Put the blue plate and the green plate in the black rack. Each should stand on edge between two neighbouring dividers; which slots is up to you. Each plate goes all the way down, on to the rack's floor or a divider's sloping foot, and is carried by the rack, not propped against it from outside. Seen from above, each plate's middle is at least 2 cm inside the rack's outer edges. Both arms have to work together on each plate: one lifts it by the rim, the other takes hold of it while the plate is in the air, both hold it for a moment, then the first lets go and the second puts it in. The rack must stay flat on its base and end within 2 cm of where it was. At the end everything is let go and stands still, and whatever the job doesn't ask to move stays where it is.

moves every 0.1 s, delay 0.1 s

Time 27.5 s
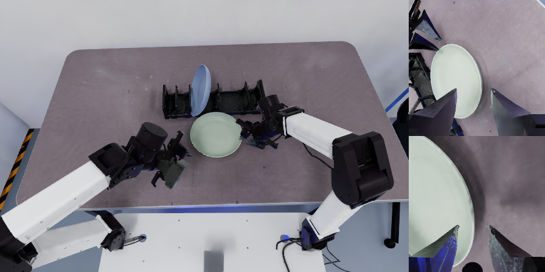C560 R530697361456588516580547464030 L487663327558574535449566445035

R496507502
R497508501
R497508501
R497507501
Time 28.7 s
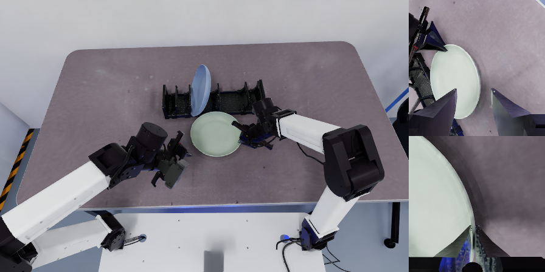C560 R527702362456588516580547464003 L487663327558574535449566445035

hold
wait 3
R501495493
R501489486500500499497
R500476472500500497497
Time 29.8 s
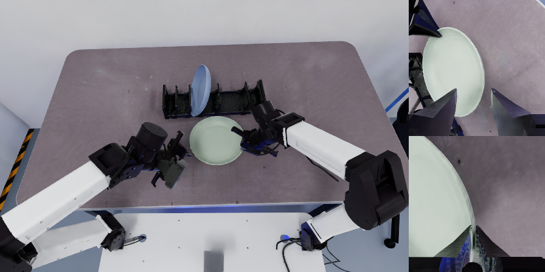C560 R527688348464592517584540463003 L487663327558574535449566445035

R499449475501506486497
R501461480501505489497
R503473485500504492497
R503486493500503496497
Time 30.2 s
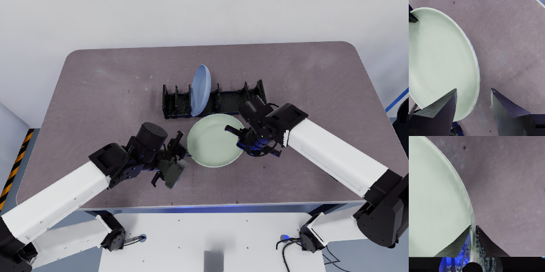C560 R527670339481596519587526458003 L487663327558574535449566445035

R501493498
R500497500
R499497501
R499497501
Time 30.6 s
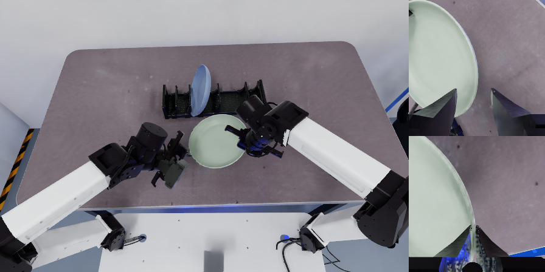C560 R528669339482597519587524457003 L487663327558574535449566445035

R499497501
R499497501
R499498501
hold
hold
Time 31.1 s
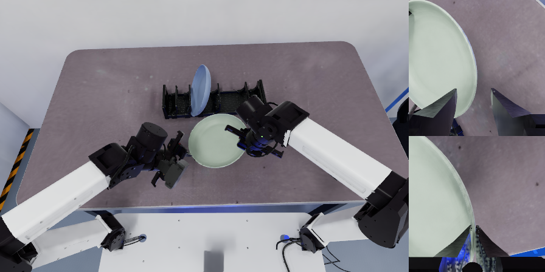C560 R527668339482596519587525457003 L487663327558574535449566445035

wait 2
L503504502
L506508503
L510512506
L511513507500500499500
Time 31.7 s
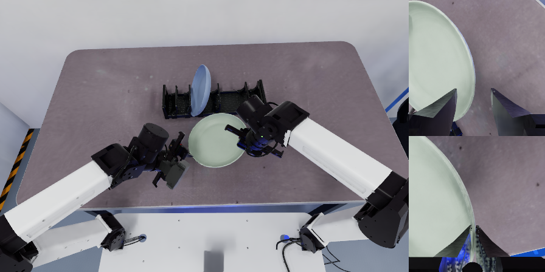C560 R527668339482596520587525457003 L488665327558574534448566445035

L510511508
L508507506
L507505505500499499488
L506505505500499499488
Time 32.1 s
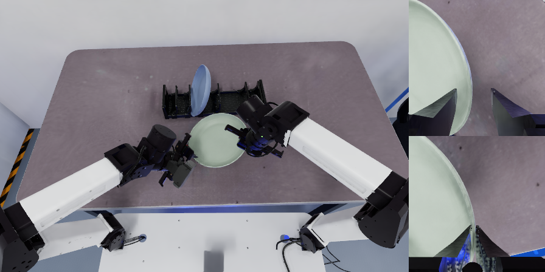C560 R527668339482596520587525457003 L492670329558575533448565445030

L506505504501499500493
L506504504
L505504505
L505505505
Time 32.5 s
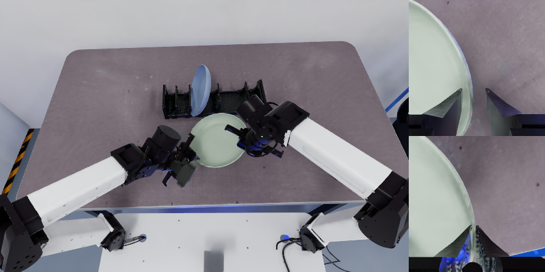C560 R527668339482596520587525457003 L493673330558575533448565445024

L504504504
L502502503500499499477
L501500503500499499477
L501499502500499499491
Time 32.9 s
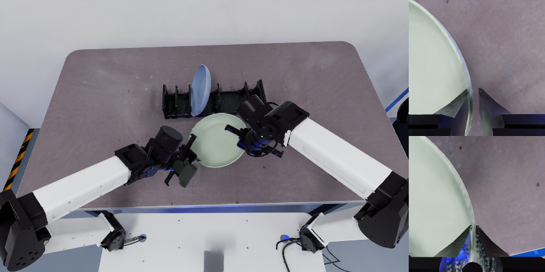C560 R527668339482596520587525457003 L495674330558574533448565445007

hold
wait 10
R500500500500500500519
R500500500500500500519
R500500499500500499513
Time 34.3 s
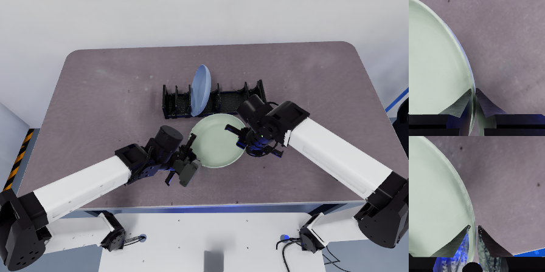C560 R527668339481596520587526457019 L494675330557575533448564443004

R501501498 L502497501
R501502498 L502497502
R501502499 L502497501
R501502499 L502497500
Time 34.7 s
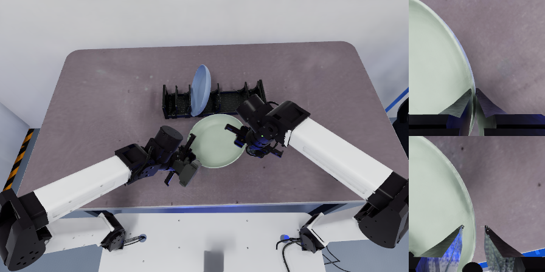C560 R527668339481596520587526457021 L494674331557575534449565444004

R503492497501500502506 L502498500
R505483496502500505506
R513474496503500509507 L500498499499499499498
R518470497503499512500 L499497499498497498498
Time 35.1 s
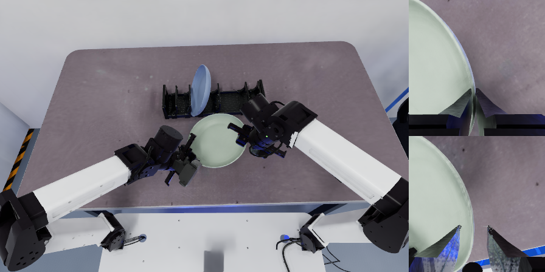C560 R529664338478595522585530457027 L494674331558574533449565444004

R519470497504498512500 L499497499497497498498
R517476497503498511500 L496495497492492495498
R516480498503498510500 L493492496488488493498
R509488498502498507500 L493489496486486491498
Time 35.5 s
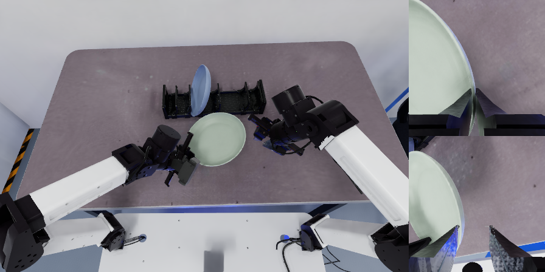C560 R537654338465590527579544457030 L493672331559573533456564437004

R501495498501497503500 L493488496486485491498
R498499499 L494486497486485490498
L494485498485485490498
R498499500 L494485499485485490498
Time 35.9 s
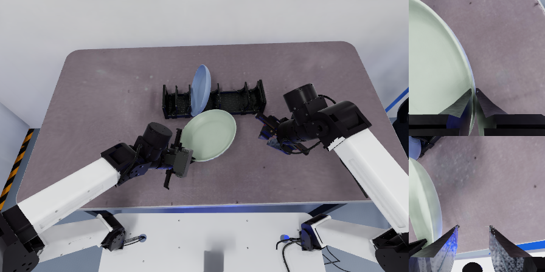C560 R538652338462588528578547459030 L490667331562572532476556421004

R498498500 L494484499486485490498
L494484500486485490498
L493483501485485491498
L493482502485486491498
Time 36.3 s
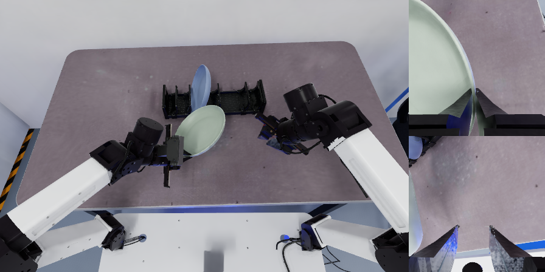C560 R538652338461588527578548460030 L487662332565569532499543410004

L493482503486486490498
L493482503486485490498
L493482504486485490498
L495482512486486490498
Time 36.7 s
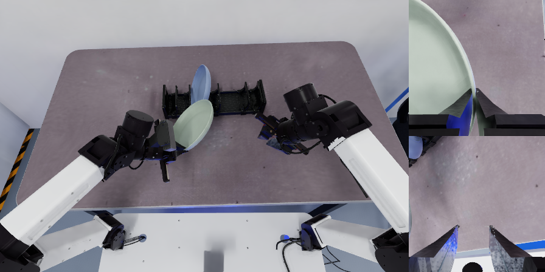C560 R538651338461588527578548460030 L483655335567567533521525406004

L497483519486486491498
L501485527487487491498
L503489532488488492498
L504491530491490494498
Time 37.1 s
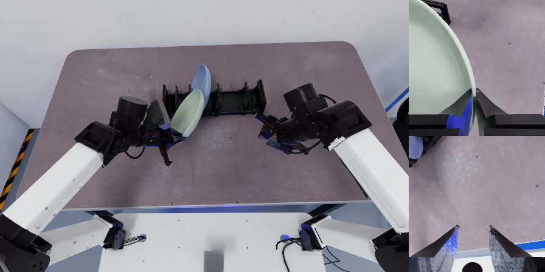C560 R538651338461588527578548460030 L481651344569565533540505408004

L504489533492491493498
L504489536492490493498
L504490535492490493498
L504490534492491493498
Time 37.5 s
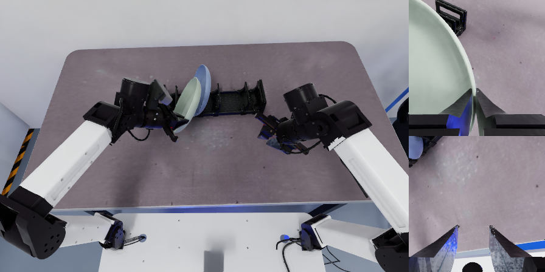C560 R538651338460588528578548460030 L482648358569563535552489416004

L503489536492490493498
L503490536492490494498
L502491536492490494498
L502492536491491494498
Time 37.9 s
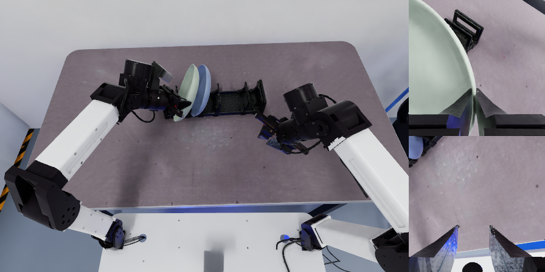C560 R538651338460588528578548460030 L483645372570561537561476424004

L501493534491491494498
L500496521494494496498
L500497517495495497498
L500496518495495497498
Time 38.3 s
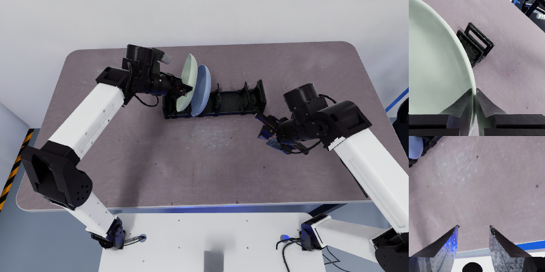C560 R538651338460588528578548460030 L483644381571560538565467432004

L499498518495495497498
L499499514496496498498
L500499512497497499498
L500499510497497499498
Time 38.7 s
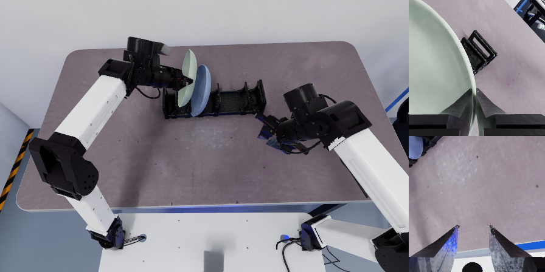C560 R538651338460588528578548460030 L483643387571559539567461437004

L499500509497498499498
L499500509497498499498
L499500509498498499498
L499500508498498499498
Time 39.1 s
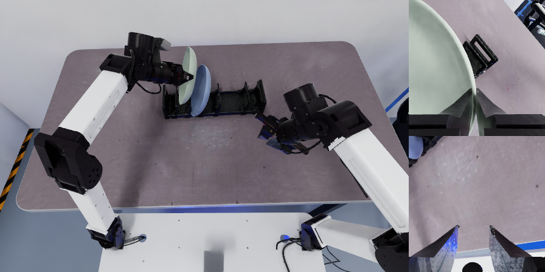C560 R538651338460588528578548460030 L483643390571559539568458440004

L499501505
L499501503
L499501502
L499501502
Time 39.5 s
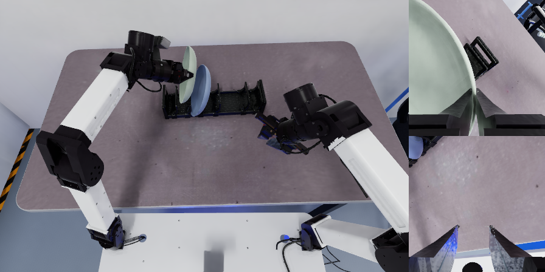C560 R538651338460588528578548460030 L483642392571559539568456441004

L499502501
L499502501
L499501501
hold
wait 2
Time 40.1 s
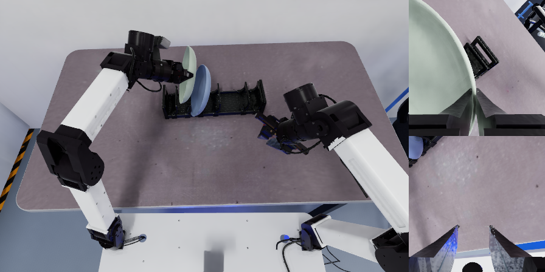C560 R538651338460588528578548460030 L483643392571559539568456442004

hold
L499507501
L498513501501499499498
L496525501501498498498
L496528501502498497498
L498518502502499498498
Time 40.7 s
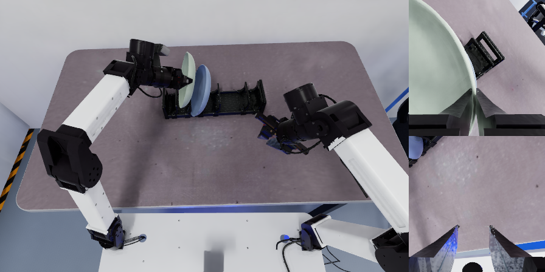C560 R538651338460588528578548460030 L481653392570559540569455444004

L498513501
L498513501
L497516500
L498513499
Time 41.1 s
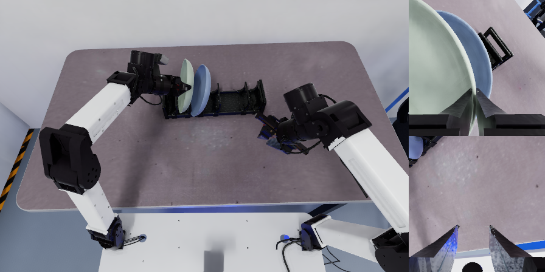C560 R538651338460588528578548460030 L480658392570558541570455444004

L499509499
L501508499501501501498
L503507500502501502498
L503509499501501503498
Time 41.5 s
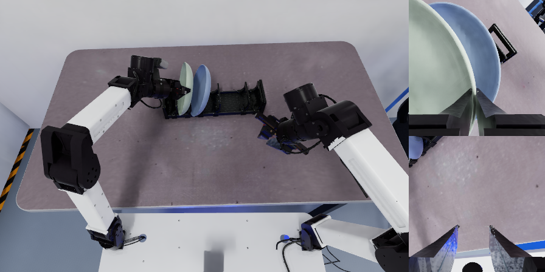C560 R538651338460588528578548460030 L480661392570558541570456443004

L503510499501501504498
L502510499501501505498
L502509499500501504498
L501506498
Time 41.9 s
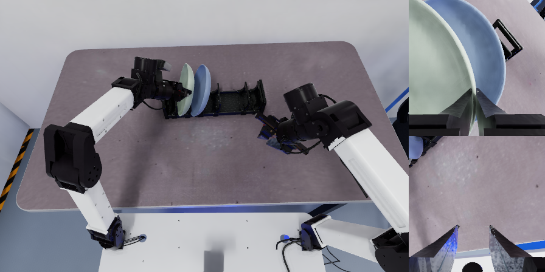C560 R538651338460588528578548460030 L480664392568561541571460442004

L501503499
hold
hold
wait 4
L500501499500500501520
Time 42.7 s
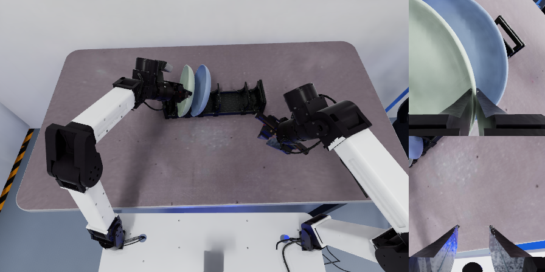C560 R538651338460588528578548460030 L481665392567561541571460442004

L500500499500500501520
L500500499500500500513
hold
hold
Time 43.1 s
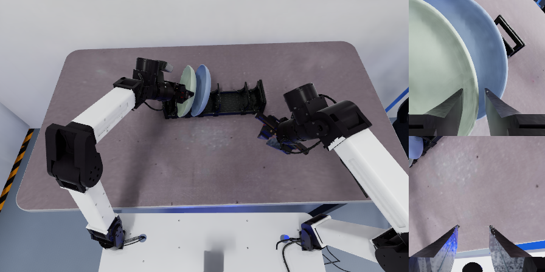C560 R538651338460588528578548460030 L481665392567562541571461442022

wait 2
L494495496
L487490493
L478478487500500500505
L472470482499500500505
L478472484
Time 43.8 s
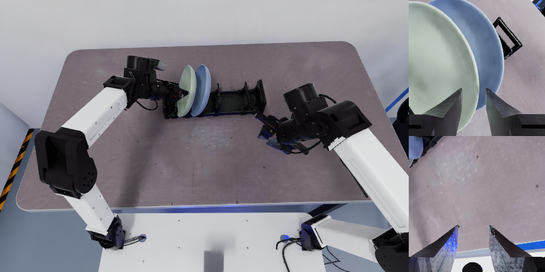C560 R538651338460588528578548460030 L474659389567561542572461443025

L486478489
L494490493
L497496497
L500498499
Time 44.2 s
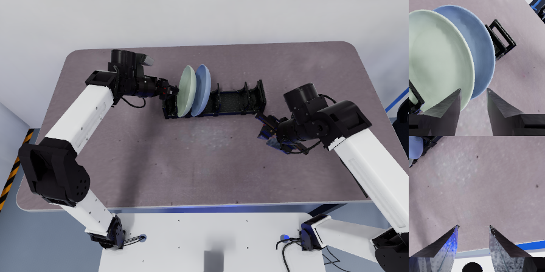C560 R538651338460588528578548460030 L469652385567562541572461443026

L500498500
hold
hold
hold
hold
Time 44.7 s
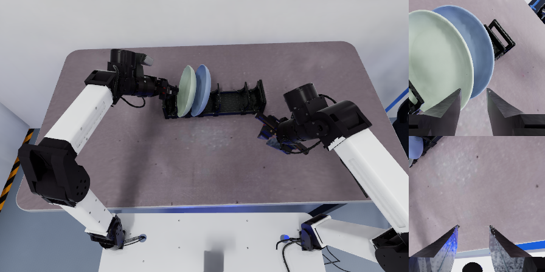C560 R538651338460588528578548460030 L469651385567562541572461442026

hold
hold
hold
hold
